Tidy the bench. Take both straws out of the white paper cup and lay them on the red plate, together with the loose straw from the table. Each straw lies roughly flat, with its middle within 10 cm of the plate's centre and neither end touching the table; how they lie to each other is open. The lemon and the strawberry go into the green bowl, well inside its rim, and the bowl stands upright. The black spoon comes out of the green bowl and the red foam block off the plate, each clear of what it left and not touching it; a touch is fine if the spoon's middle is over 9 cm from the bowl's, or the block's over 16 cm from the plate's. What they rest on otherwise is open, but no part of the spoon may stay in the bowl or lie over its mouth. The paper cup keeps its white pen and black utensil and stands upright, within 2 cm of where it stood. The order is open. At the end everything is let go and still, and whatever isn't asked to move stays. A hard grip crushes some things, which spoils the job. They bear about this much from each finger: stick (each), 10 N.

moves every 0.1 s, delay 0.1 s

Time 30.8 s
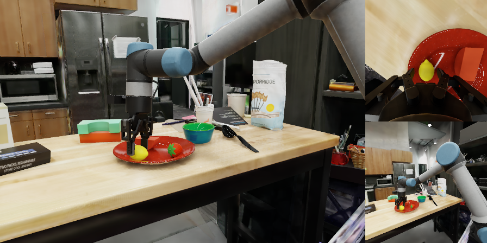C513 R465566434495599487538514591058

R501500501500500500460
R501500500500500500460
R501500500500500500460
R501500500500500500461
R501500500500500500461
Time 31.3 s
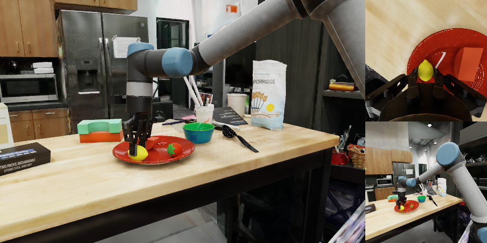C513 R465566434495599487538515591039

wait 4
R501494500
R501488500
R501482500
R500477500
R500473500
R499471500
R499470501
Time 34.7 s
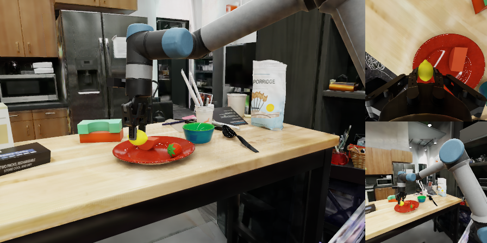C513 R465554435495599487539514591039

R564493588506511498490
R595489614508515497490
R576491587506512497490
R601489600507514496490
R579491575505511497490
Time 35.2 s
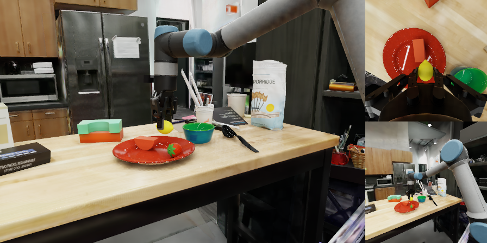C513 R486553462496600493550507586039

R592490578506512496490
R582491564505511497490
R563492547504508497490
R542494531502506498490
R524495517501503499490
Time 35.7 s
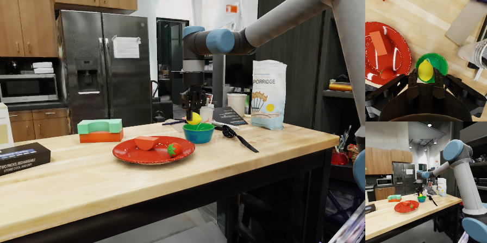C513 R509551483500600499559501580039

R513496509
R507497505
R504497503
R503498502
R502498501
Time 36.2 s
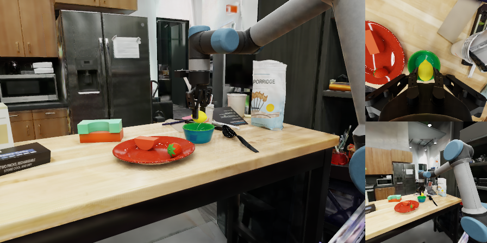C513 R514550486500600499561500579039

hold
hold
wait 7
R499507500
R499513500
R499519500
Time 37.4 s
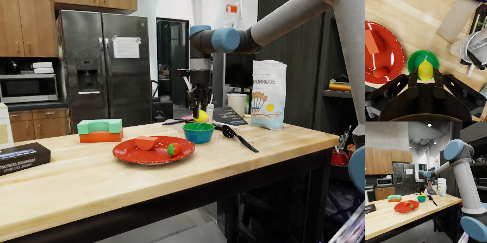C513 R514550487500600499561500579039

R499523500
R499521500
R499523500
R499523500
R499525499
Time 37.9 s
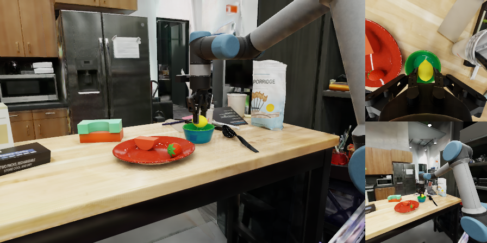C513 R514555487500600500561500579039

R499526499
R499523499
R499517500
R499512500
R499508500
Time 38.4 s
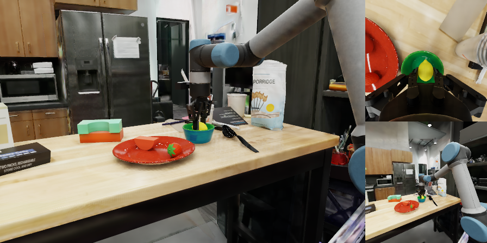C513 R514561487500600500561500579039

R500505500
R500504500500500500514
R500503500500500500514
R500503500500500500514
R500502500500500500514
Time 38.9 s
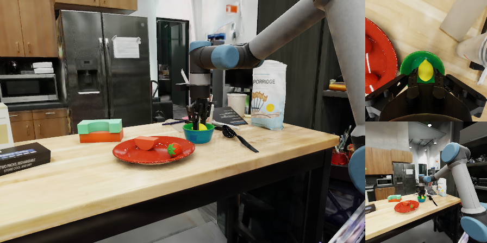C513 R514562487500600500561500579040

R500501500500500500512
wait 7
R500494500
R500488500
R500482500
R499476500
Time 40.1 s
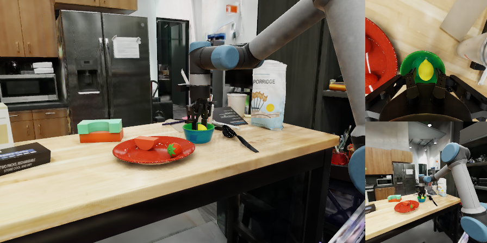C513 R514562486500600499561500579053

R499473500
R499472501
R499471501
R499473501
R499479501
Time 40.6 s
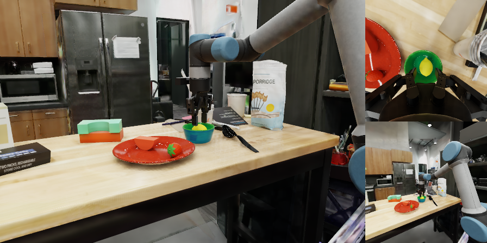C513 R514556486500600499561501579053

R499485501
R499489501
R499492500
R500495500
R500497500
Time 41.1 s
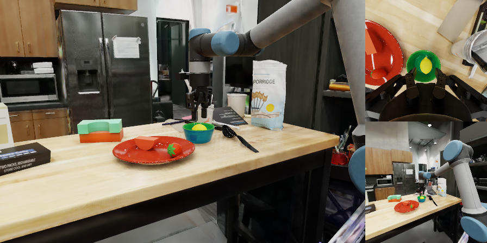C513 R514552486500600499561500579053

hold
hold
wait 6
R497502495500497500500
R487502482500489500500
R474503463500476500500
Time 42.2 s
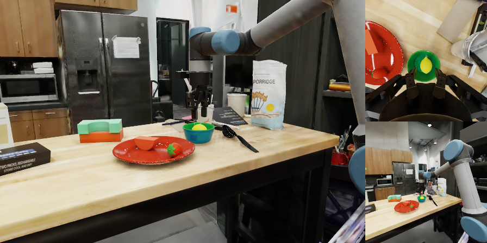C513 R514551486500600500560500580053

R461504442500463500500
R452505422500451500500
R447506406500442500500
R448506398500438500500
R453505399500439500500
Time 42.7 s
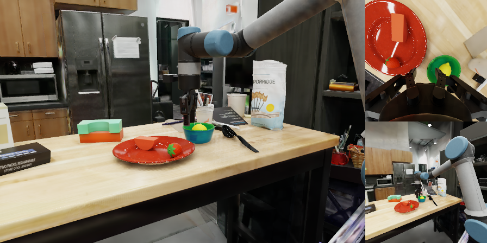C513 R503553468500600500525500597053

R462504409500446500500
R473503429500458500500
R483502452500472500500
R491500472500484500500
R495499485501492500500
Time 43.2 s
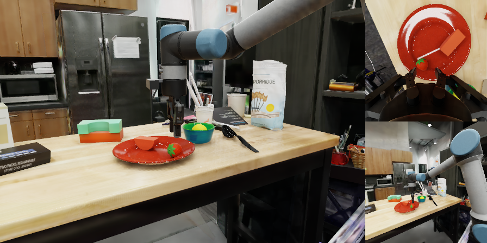C513 R492555443500600499475501597053

R498499493501496500500
R499499497
R499499498
R500498499
R500499500
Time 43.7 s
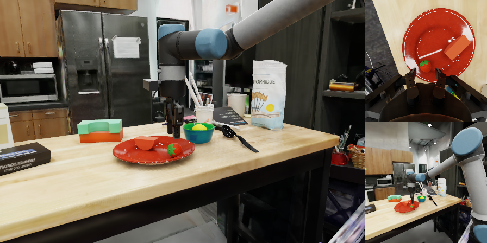C513 R491555441501600500470500595053

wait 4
R500504500497494499509
R500508500495488498509
R501511500493483497509
R501514500492479496509
R501516501491477496500
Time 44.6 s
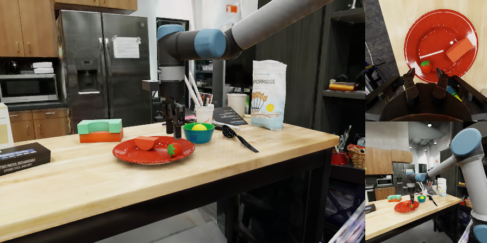C513 R491556440502600497462503592061

R501517501491476496500
R501520501493481496500
R500522501494486497500
R500524501496490498500
R500525501497493498500
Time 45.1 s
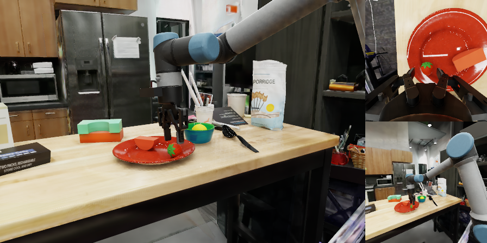C513 R492560440507599491443511581062

R500522501498495499500
R501517501498497499500
R501512501
R501508501
R501506501
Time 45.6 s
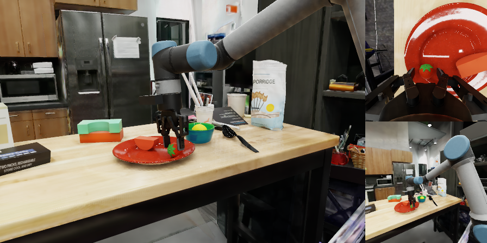C513 R491565440508599489439513578062

R501505501499500500460
R501504501500500500460
R500503501500500500460
hold
R500500500500500500460
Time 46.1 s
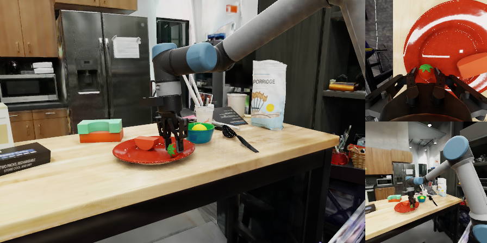C513 R492567440508599489439514578043

R500499500500500500462
R500499500500500500463
R500499500500500500464
R500499500500500500464
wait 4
R500493500
R500488500
R500482500
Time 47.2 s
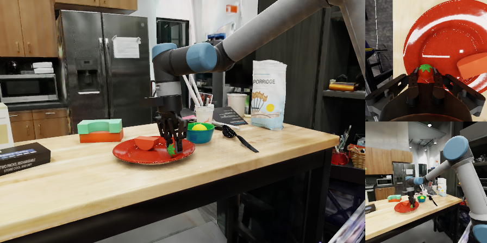C513 R492567440509599489439514578036

R500477500
R499474501
R499473501
R499472501
R499472501
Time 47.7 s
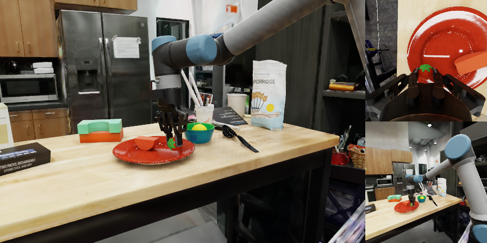C513 R492561440509599488439515578036

R499478500
R499484500
R499489500
R499493500
R499495500
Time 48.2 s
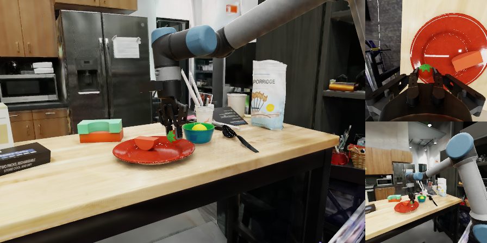C513 R492556440509599488439515578036

R499496500
R499497500
hold
hold
hold
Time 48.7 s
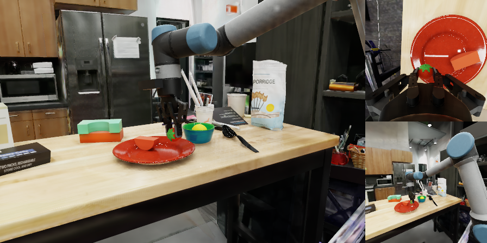C513 R492554440508599489439514578036

R502500505500499500490
R507498520501495501490
R514494541502490504490
R523490563504485506490
R532487582505481507490
R540484592506478507490
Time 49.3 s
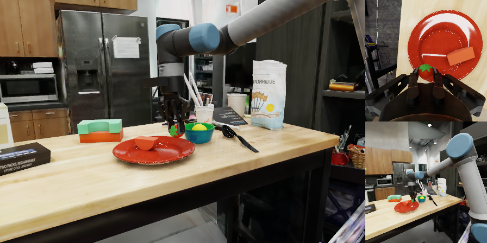C513 R494553448506599491433511573036

R545484593507478506490
R545484584507479505490
R538487566506484504490
R527491545504489503490
R517495527503494502490
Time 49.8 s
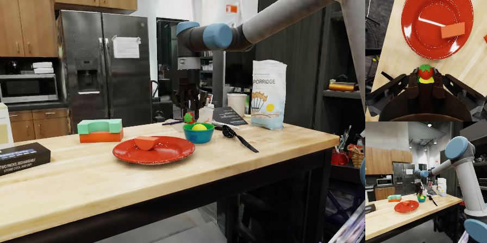C513 R506548474501600498418502558036

R509498514502497501490
R505500507
R503501504
R502501502
R502502501
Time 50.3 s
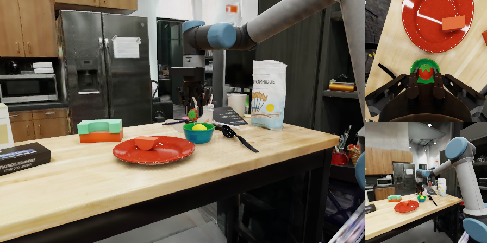C513 R508547478500600500416500555036

hold
hold
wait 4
R499505500
R499511500
R499517500
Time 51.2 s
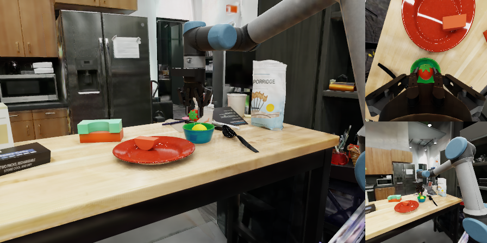C513 R509548479500600500416500555036

R499522500
R500525500
R500527499
R500522499
R500516499
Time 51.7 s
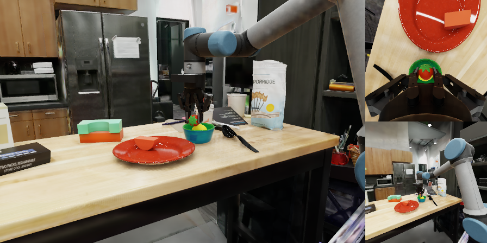C513 R509553479500600501416499555036

R500511500
R499507500
R499505500
R499502500499500499515
R500501500499500500515
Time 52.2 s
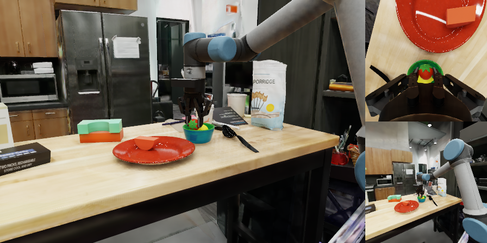C513 R509557479500600500416500555036

R500499500500500500515
R500498500500500500515
R500497500500500500513
R500497500
R500498500
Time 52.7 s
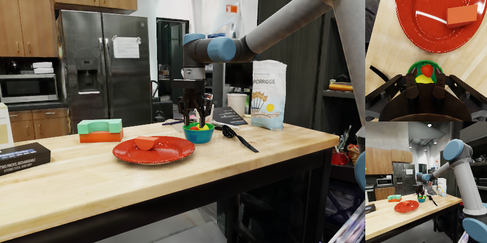C513 R509557479500600500416500555051

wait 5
R500493500
R500487500
R500482500
R500478500
R500482500
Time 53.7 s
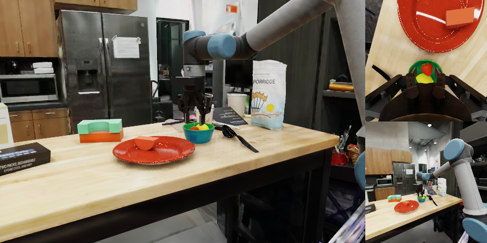C513 R509554479500600500416500555051

R500481500
R500480500
R500478500
R500477500
R500481500
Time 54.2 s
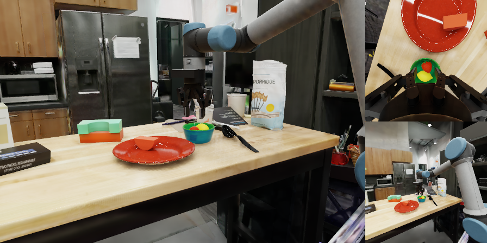C513 R509548479500600500416500555051

R500487500
R500492500
R500496500
hold
hold
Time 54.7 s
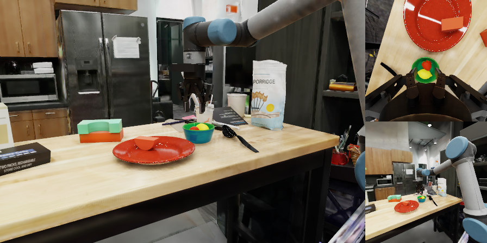C513 R509544479500600500416500555051

hold
R499501500
R497501499500503500500
R493502498500506500500
R489504497500511500500
R484506495500515500500
R479508494500520500500
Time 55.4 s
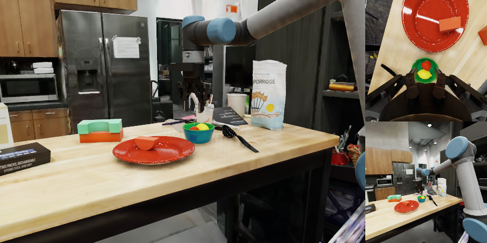C513 R508544479500600500419500558051

R474509493500524500500
R470510491500528500500
R467511490500531500500
R465513488500533500500
R462514487499536500500
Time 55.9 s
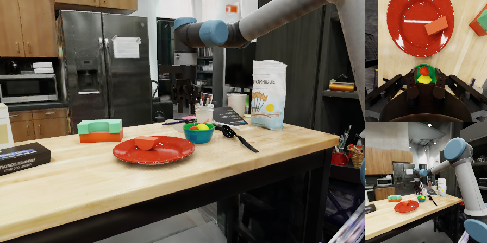C513 R500545476500600500437500577051

R461515485499537500500
R459516484499539500500
R459516482499539499500
R459516481500539499500
R459517480500539499500
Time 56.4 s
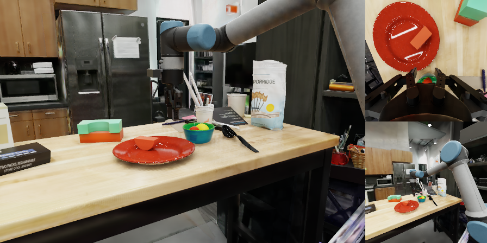C513 R489549472500600500471500596051

R460517480500538500500
R462517480500537500500
R464517480500535500500
R467516481500533500500
R470515482499530500500
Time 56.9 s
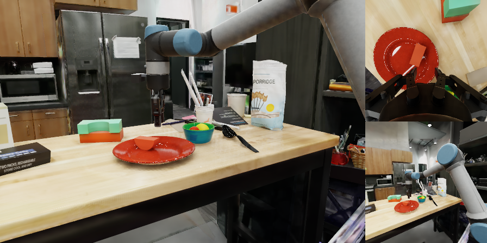C513 R477552466500600500510500599051

R473514483499526500500
R477513485499522500500
R481511488500518499500
R486509491500513499500
R491507494500508499500
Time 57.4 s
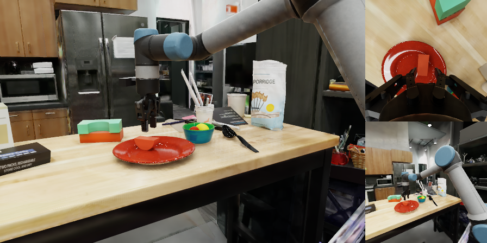C513 R470555462500600500536500593051

R495506496500505500500
R497506497
R499505498
R499505498
R500505498
